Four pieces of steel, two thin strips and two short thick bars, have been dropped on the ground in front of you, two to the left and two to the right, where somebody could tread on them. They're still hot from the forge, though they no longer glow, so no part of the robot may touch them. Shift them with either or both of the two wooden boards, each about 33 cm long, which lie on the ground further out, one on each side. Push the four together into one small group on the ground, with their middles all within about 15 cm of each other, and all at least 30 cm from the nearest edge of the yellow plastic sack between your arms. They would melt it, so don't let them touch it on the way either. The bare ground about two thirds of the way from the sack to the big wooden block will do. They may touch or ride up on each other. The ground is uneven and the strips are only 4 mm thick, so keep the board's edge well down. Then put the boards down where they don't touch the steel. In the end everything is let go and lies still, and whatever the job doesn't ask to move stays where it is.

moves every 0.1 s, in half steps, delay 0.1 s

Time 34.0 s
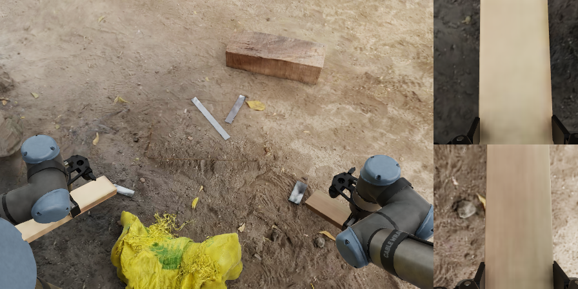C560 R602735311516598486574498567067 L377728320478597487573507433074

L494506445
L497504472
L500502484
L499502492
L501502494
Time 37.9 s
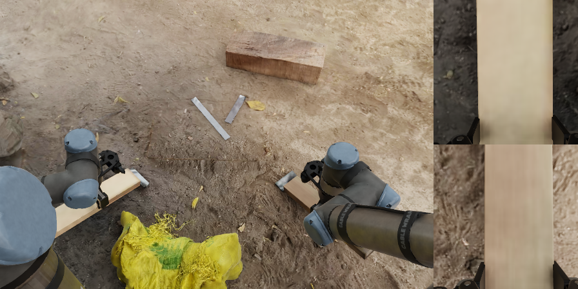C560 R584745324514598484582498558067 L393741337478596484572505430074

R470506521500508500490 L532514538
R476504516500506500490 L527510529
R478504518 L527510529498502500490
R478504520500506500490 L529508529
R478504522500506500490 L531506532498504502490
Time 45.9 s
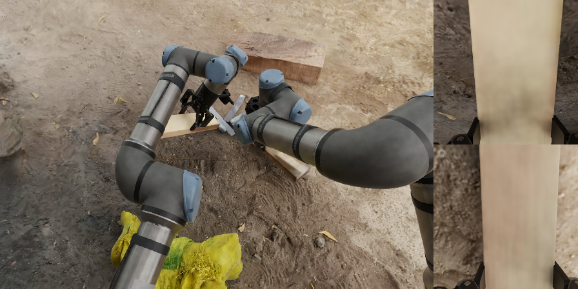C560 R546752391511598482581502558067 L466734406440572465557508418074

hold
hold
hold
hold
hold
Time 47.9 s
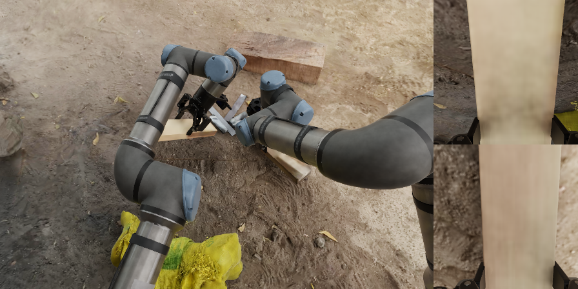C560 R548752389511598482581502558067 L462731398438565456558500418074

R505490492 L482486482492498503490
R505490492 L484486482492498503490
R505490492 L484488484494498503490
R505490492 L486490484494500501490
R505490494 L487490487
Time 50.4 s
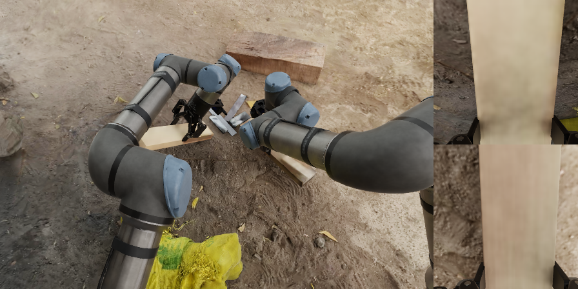C560 R550750385511598482581502558067 L459733393440569460559505419074

L496498504
L496498504
L496498504
L496496504
L496496504
L498496504
L498498502
L498498502
R502506498 L498510502505500492490
R505510494504500500490 L496522502510500485490
R505514492506500503490 L494534499515500477490
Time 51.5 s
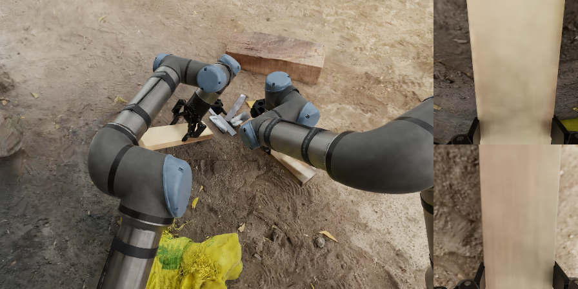C560 R550750385511598482581502558067 L459733393440570461559505419074

R505514492506500503490 L494530499514500479490
R505514492508500503490 L494534499515500477490
R507514493508500503490 L494538497517500476490
R507514491510500501490 L494542497519500472490
R507512493508500501490 L496534500515500477490
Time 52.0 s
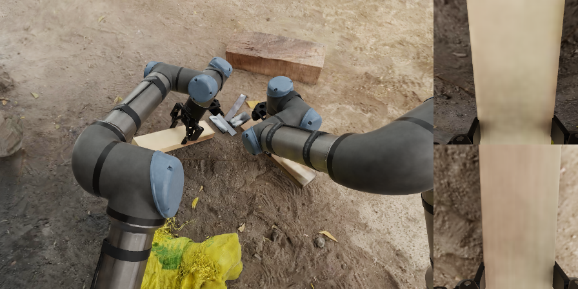C560 R551752384509599486581501559067 L458739393450580467559504420074

R507512493508500501490 L496534500517500478490
R507512493508500501490 L496534500517500478490
R507514493508500503490 L494536499517500478490
R507512493508500503490 L494534499517500478490
R507512493506500503490 L494532499515500477490
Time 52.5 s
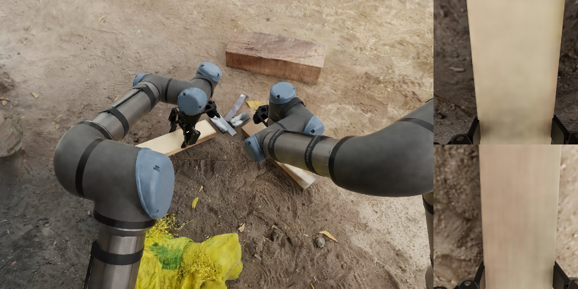C560 R552754383509599489581499559067 L458744393459587474560504420074

R505512492506500503490 L496530500514500479490
R505510492 L496528500512500481490
R505510494506500501490 L496526500512500483490
R505508494 L496524500510500485490
R505508494 L496522502509500487490
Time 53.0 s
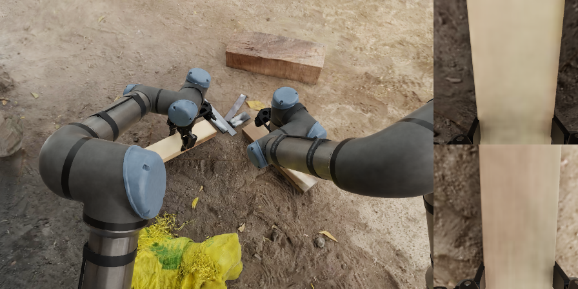C560 R553755382508599492581498559067 L457749392468593480560503420074

R502506496504502500490 L498518502507500489490
R502506496 L498514502507500489490
R502506496504502500490 L498514502507500491490
R502504498 L498512502507500491490
R502504498 L498512502507500491490
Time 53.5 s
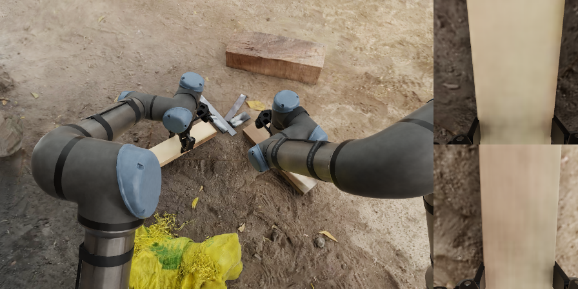C560 R553756381507600494581497558067 L457752392474595484561503420074

R502504498504500500490 L498510502505500492490
R502504498 L498510502505500492490
R502504498 L498508502505500494490
R502504498 L498508502505500494490
R502502498 L498508502505500494490
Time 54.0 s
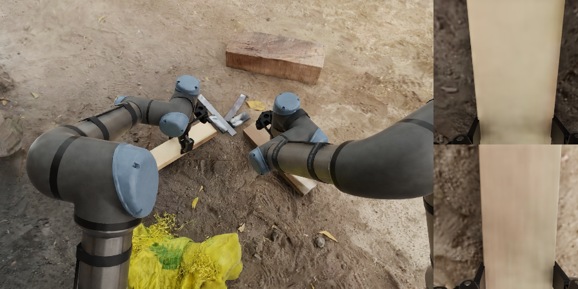C560 R553757381507600496581497558067 L457753392478597486561503421074

R502502498 L498508502505500494490
R502502498502500502490 L498508502505500494490
R502502498 L498506502503500494490
R502504498 L498506502503500494490
R502504498 L498506502503500494490
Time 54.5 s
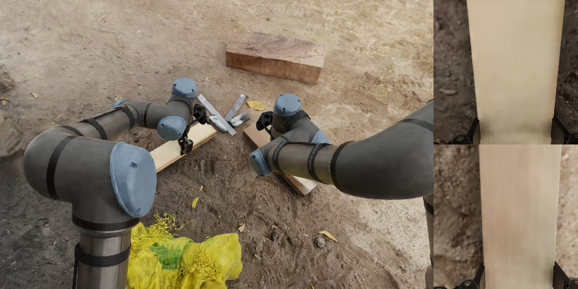C560 R553757380507600496581497558067 L457755392481597488561503421074

R502504498502500500490 L498508502505500494490
R502504498 L498508504505500494490
L498506504
L498502504
L500500502
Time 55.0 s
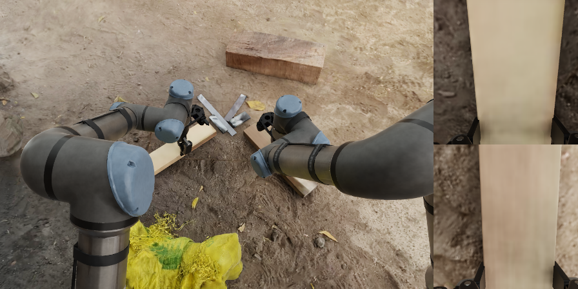C560 R554758380506600497581497559067 L456756392483598490561502421074

hold
hold
hold
R500500500500500500521 L500498504500500500514
R500498500500500500521 L500498504500500500514
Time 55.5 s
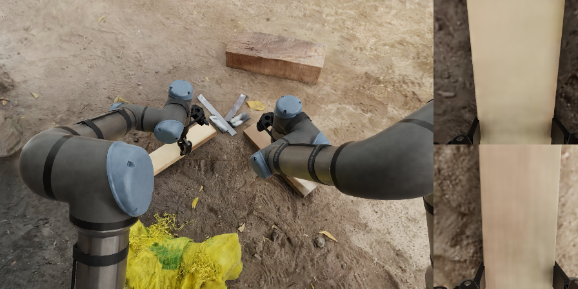C560 R554758380507600497581496558067 L456756392484598490561502421074

R500496500500500500521 L500496504500500500514
R500494500500500500521 L500494504500500500514
R498462502500500500517 L506464505500500500512
R496432502 L509434507
R494390501 L517392512
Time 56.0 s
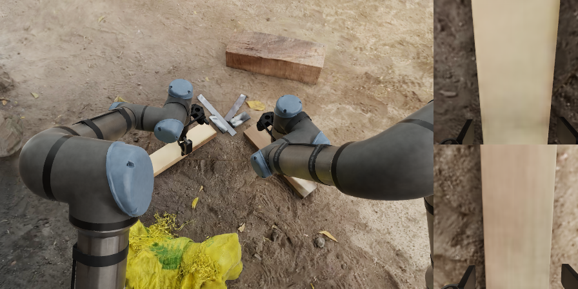C560 R554756380507600497581496558088 L456754392484598491561502421088

R492358503 L523362515
R490350503 L525354513
R492354503 L525356513
R494392503 L519394508
R496428502 L513430505
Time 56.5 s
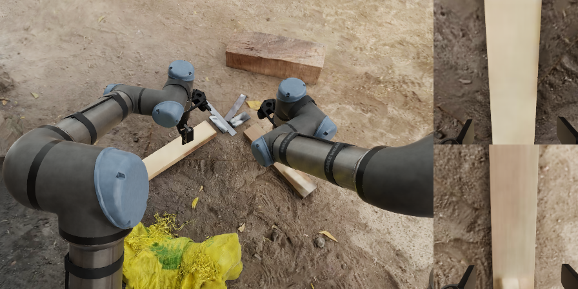C560 R552736381507600497581496558088 L460734394484598491561502421088

R498458502 L508460503
R498478500 L506480503
R498488500 L504492502
R498494500 L502496500
L502500500
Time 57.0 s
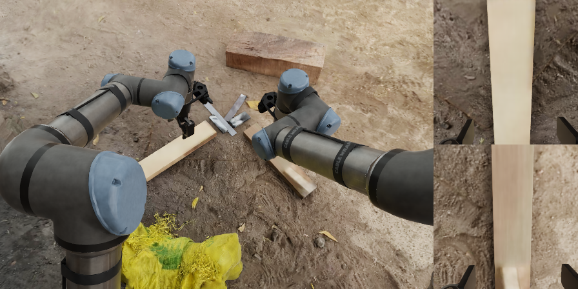C560 R552731381507600497581496558088 L460729395484598491561502421088

hold
hold
hold
L500504500
L500504500
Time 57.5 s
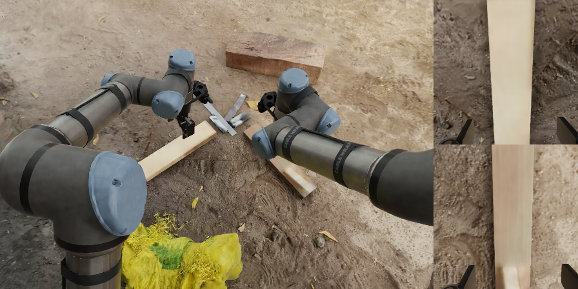C560 R552730381507600497581496558088 L461728395484598491561502421088

L500504500
L500504500
L500504500
L500504498
L500504498
